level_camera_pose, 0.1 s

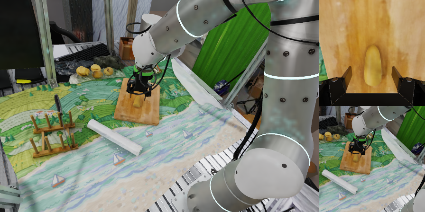R 42 680 717, 0 100 1, 100 0 -3, 72. Camera 730, 17 70 70, 97 -23 0
R511670429500600501600500497072

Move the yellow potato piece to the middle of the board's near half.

R511673429500600500600500497072
